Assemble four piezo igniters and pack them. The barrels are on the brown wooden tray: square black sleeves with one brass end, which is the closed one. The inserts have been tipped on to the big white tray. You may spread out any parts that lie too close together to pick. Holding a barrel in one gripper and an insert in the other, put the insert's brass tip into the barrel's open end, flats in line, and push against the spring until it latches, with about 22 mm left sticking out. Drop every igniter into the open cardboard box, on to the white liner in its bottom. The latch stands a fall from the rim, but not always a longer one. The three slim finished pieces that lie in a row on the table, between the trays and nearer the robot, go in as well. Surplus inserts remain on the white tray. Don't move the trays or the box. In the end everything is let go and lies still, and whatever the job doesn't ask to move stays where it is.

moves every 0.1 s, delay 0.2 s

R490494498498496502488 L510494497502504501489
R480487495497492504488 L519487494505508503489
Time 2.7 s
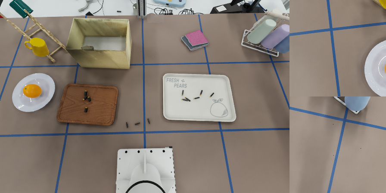C573 R702609310504600503597496523087 L300607310503600496599497487087

R460475491497483504465 L538475487505517503466
R443464488498477503465 L554464482504523502466
R431456485499471502460 L567457477503529501460
R423452482499468501460 L574452474501532501460
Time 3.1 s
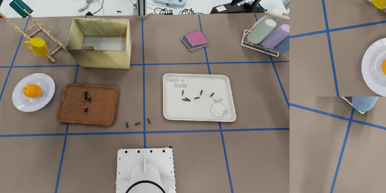C573 R696605309501600501595499531075 L306603308501600499598499479076

R440462485499475500460 L558462479500525500460
R448468486500479500465 L550467482500521500467
R456473488500482500479 L542472484500518500478
R469481492500487500482 L530480489500513500483
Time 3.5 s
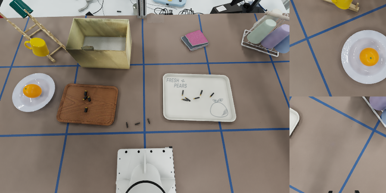C573 R679595305500600500585500553035 L322593303500600500590500456037

R479487494500491500500 L520487492500509500493
R488493497500495500500 L511493495500505500500
R494496499 L506496498
R497498500 L503498499
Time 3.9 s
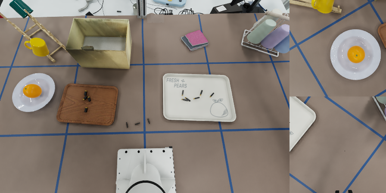C573 R672591303500600500579500561016 L329589301500600500585500447020

hold
hold
hold
hold
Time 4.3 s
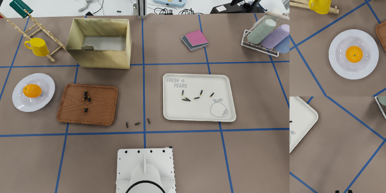C573 R671590303500600500579500562016 L330588301500600500584500446020

hold
L503504502500500501500
L514514507499502503500
L532530514498504505500
L555550519498506507500
L580569521498508508500
L606587517499510507500
L589572512500508505500
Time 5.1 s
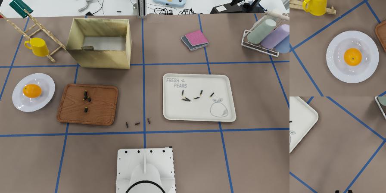C573 R671590303500600500579500562016 L339596304496600498582503443020

L607581501500509503500
L623587488501508500500
L601570486501507499500
L615575472501506497500
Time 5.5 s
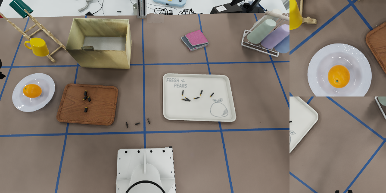C573 R671590303500600500579500562016 L363615307491600498577506437020

L585554476501504497500
L597559464501504495500
L601559454500504493500
L581546461500503494500
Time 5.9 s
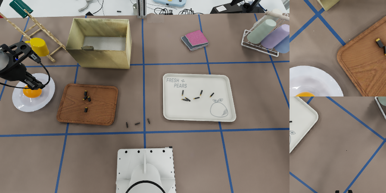C573 R671590303500600500579500562016 L388632302493600500574505433020

L577542458500502494500
L559532465500501495500
L541522475500500497500
L525514484
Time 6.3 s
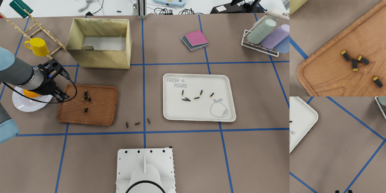C573 R671590303500600500579500562016 L409643293498600500573501431020

L513508491
L506504496
L503502498
hold
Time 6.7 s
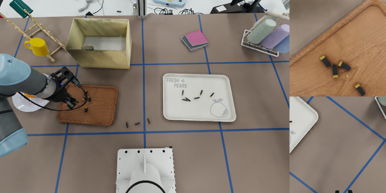C573 R671590303500600500579500562016 L415646289500600500573500431020

hold
hold
hold
hold
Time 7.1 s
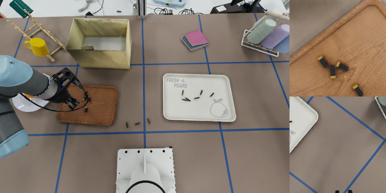C573 R671590303500600500579500562016 L416646289500600500573500432020

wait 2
R498501501500498500500
R494505506499493499500
R486511514499485498500
R476518524498476497500
R465526534498465496500
R451535542497456496500
R437543547497447496500
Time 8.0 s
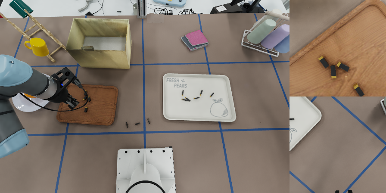C573 R668593307502600499569499572016 L415646289500600500573500432020

R421551550496440496500
R406558549496434496500
R390564545496429497500
R411550533497445498500
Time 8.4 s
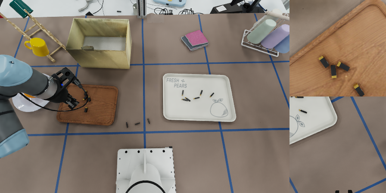C573 R652603318506600498531500595016 L415646289500600500573500432020

R401553526497443500500
R390556519497441501500
R411545513497453501500
R397550507497448501500
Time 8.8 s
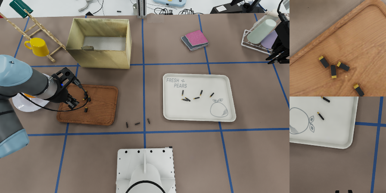C573 R628617326508600499480503598016 L415646289500600500573500432020

R386553499497446502500
R407542496498457502500
R396545489498453503500
R391545482498452504500
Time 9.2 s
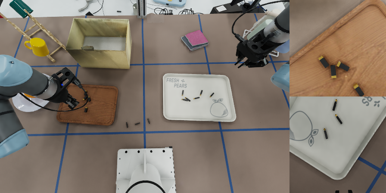C573 R603629327507600500440505580016 L415646289500600500573500432020

R384546475498450505500
R408536478498461504500
R411533474499463504500
R420528473499468504500
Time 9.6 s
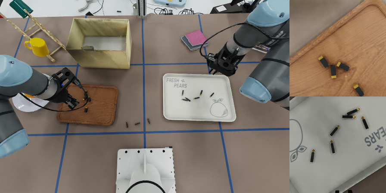C573 R578639323504600500414503551016 L415646289500600500573500432020

R428524474499471504500
R443519478499477503500
R461512485499485502500
R477507491500491501500
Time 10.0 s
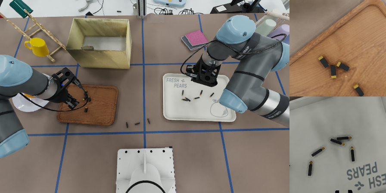C573 R560646316501600500404501528016 L415646289500600500573500432020

R487504495500495501500
R493502497
R496502499
R497501499
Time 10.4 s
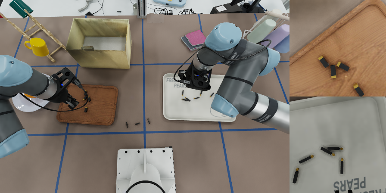C573 R555647314500600500402500520016 L415646289500600500573500432020

hold
hold
hold
hold
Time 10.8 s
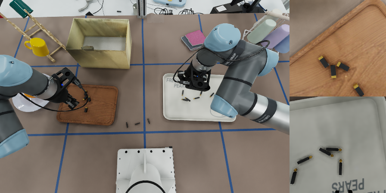C573 R554647314500600500402500519016 L415646289500600500573500432020

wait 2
R501514495500502499500
R500539485500504499500
R500552479500505500500
R501546482500505500500
R501533486500503500500
R502519492
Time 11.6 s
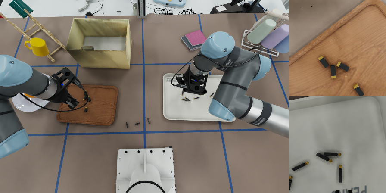C573 R554656311500600500403500522016 L415646289500600500573500432020

R502510496
R502505498
R501502499
hold
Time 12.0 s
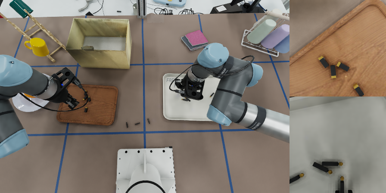C573 R554660309500600500403500524016 L415646289500600500573500432020

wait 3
R500500500
hold
R500501500
hold
R500502500
R500502500
R500503500
R500502500
R500503500
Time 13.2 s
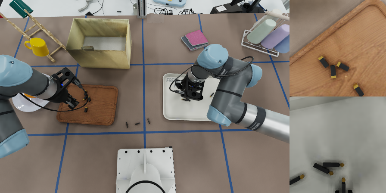C573 R554661309500600500403500524016 L415646289500600500573500432020

R499502500
R499503500
R499502500
R500500500
hold
R500499500
R501498500
R501497499
R501497499
R500498500
hold
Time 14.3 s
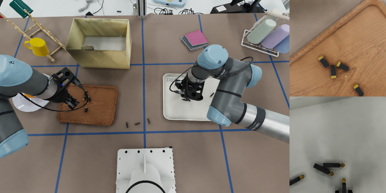C573 R555661309500600500403500524017 L415646289500600500573500432020

hold
hold
hold
R499500501
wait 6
L501505504500499500500
L502510507500498500500
L503514510500496500500
L504517512500495499500
L504516512500495499500
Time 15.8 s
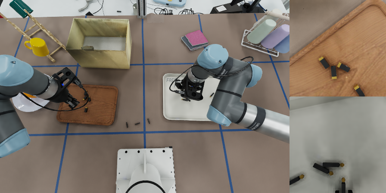C573 R554661309500600500403500524017 L416648290500600500574500432020

L504517513500495499500
L504518513500495500500
L504518514500494500500
L504519514500494500500
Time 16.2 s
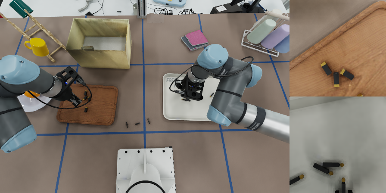C573 R554661309500600500403500524017 L416652293500600500576500435020

L504517513500495500500
L503515510500496500500
L502513506
L501511503
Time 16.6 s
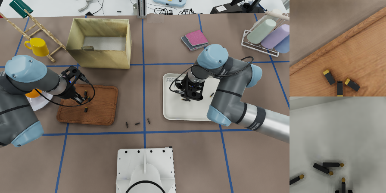C573 R554661309500600500403500524017 L417656296500600500579500439020

L501510502
L501508500
L501508500
L501506499
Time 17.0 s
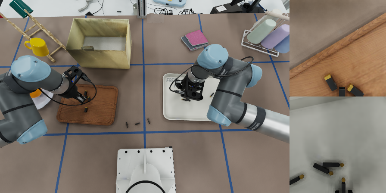C573 R554661309500600500403500524017 L417659297500600500580500440020

L500505499
L500503499
L500502499
R500500500500500500487 L501501499500500500488
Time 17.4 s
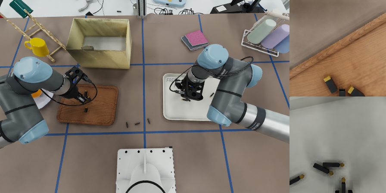C573 R554661309500600500403500524017 L417660297500600500580500440020

R500500500500500500487 L501500499500500500488
R500500500500500500487 L500500500500500500488
R500499500 L500499500
R500498500 L500498500
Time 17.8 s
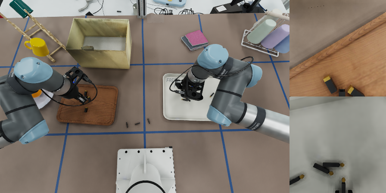C573 R554661309500600500403500524005 L418660297500600500580500440010

R500497500 L500496500
R500492500500500500495 L500491500500500500491
R500487500500500500495 L500487500500500500491
R494482500500500502495 L509482500500498497491
R489478501500499505495 L518478499500496495491
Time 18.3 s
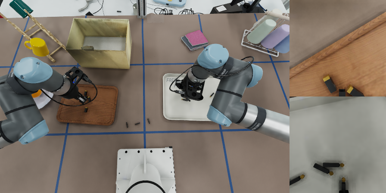C573 R554660308500600500403500524005 L418659296500600500580500440009

R478469501500497510495 L536468498499492490491
R469460501500496514495 L551460497499489486491
R461452501501495517495 L565452496498486483491
R457447501501494519495 L572447496498485481491
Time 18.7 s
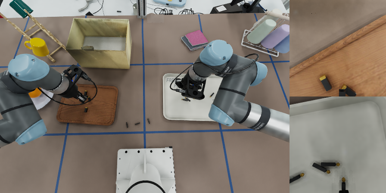C573 R551654308495600500403495523005 L423654296505600500583496444009

R454445501502494520495 L576445495497484480491
R465457501501495516495 L559457497498488484491
R464456501501495516495 L560456496497487484491
R462454501502495517495 L561455496497487484491
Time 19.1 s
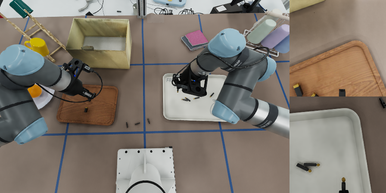C573 R541642308480598500404480518005 L440642295520598500587482455009

R458450502502494518495 L567450496496486482491
R455446502503494519495 L573446495495485481491
R465457501502495515495 L557457496495489485491
R464456501502495516495 L559456495495488484491
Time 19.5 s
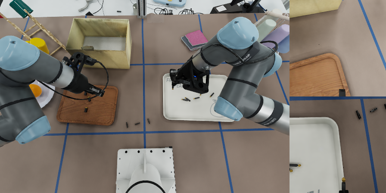C573 R532631308466594500407467514005 L455631295534594501588469465009

R463454501502495516495 L561455495494488484491
R459450501503495518495 L568451495493487482491
R455446501504495520495 L573447494492486480491
R453443501504494521495 L576445494491486480491
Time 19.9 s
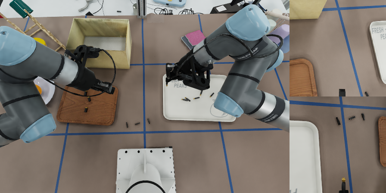C573 R523621308454589499412454509005 L470621294546589501586456476009

R464456501503496516495 L558458495493490484491
R465456501503496516495 L559457495492490484491
R464455501503496516495 L560456495491490484491
R466458501503496515495 L557459495492491485491
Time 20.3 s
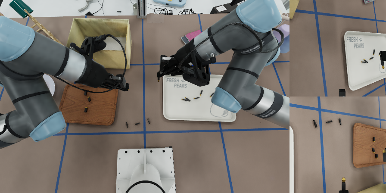C573 R513609308441581499420441504005 L486609293559581501580441488009

R469461502503496514495 L552462496492492486491
R478472502502497510495 L537473497494494490491
R486482502502498506495 L524482498496496494491
R492490501501499503495 L513490499498498497491
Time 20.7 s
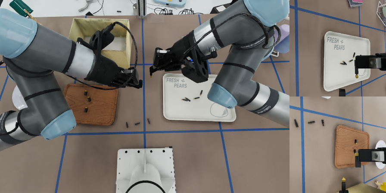C573 R505599308431573499427431500005 L499599292569573501573431498009

R496495501 L507495499
R498497501 L503497500
R499498501 L502498500
R499498501
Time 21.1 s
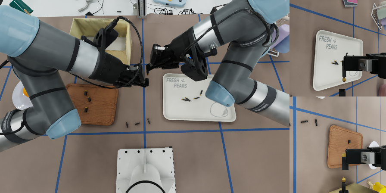C573 R503597308430571499429430499005 L502597291570571501571430501009

hold
hold
hold
hold
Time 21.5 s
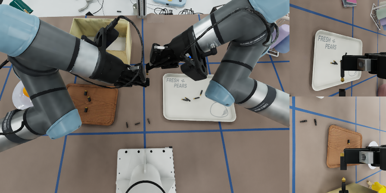C573 R503596308429571499429429499005 L503597292571571501571429501009

hold
R500501499 L499500502
R500501497 L500500503
R500501496 L500500504
R500501495 L500500505
R500501494 L500500505
R500501494 L500500505
R500501495 L500500505
R500501495 L500499505
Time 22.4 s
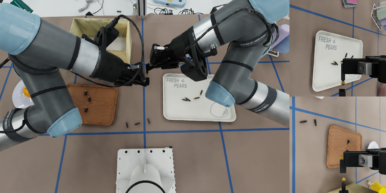C573 R503596307430571499429430499005 L503597293570571500571430501009

R500501495 L500499505
R500500494 L500499505
R500500494 L500500505
R500500494 L500500505
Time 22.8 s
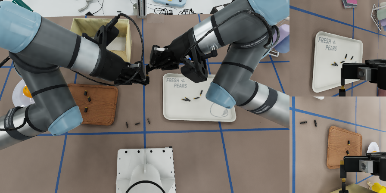C573 R503596306430571499429430499005 L503597294570571500571430501009

R500500494 L500500505
R500500494 L500500505
R499500495 L500500505
R499500496 L500500504
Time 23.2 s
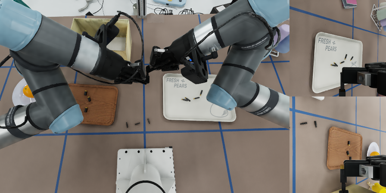C573 R503596305430571499429430499005 L503597294570571500571430501009

R500500497 L500500502
R499500497
R499500497
R499500497
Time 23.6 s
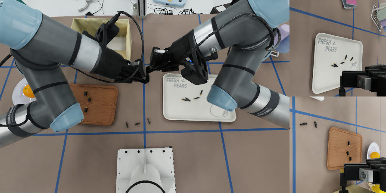C573 R503597305430571499429430499005 L503597295570571500571430501009

R499500498 L500500502
R499500498 L500500502
R499500498 L500500502
L500500502
R499500499 L500500502
R500500499500500501514 L500500502
R500499499500500501512 L500500502
R508492499500500501512 L500500502
R515484499500500500512 L500500502
R515485499
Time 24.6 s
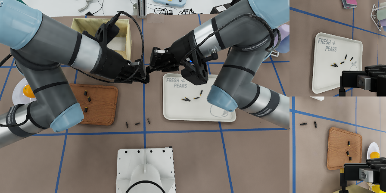C573 R503596305429571499429429499016 L503597295570571500571430501009

R512488501
R508493500
R504496501
R502498501
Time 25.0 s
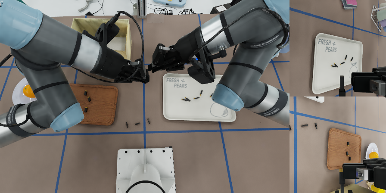C573 R506593305429571499429429500017 L503597295570571501571430501009

hold
hold
hold
hold
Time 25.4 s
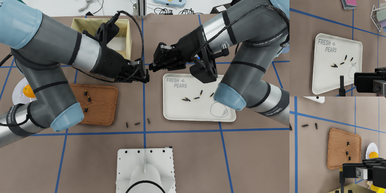C573 R506593305430571499429430500017 L503597295570571501571430501009

hold
R507511503499502498500
R527539511497507490500
R559578521493514479500
R599618527490522466500
R588603522491519470500
R569578514494514477500
R594590510493517472500
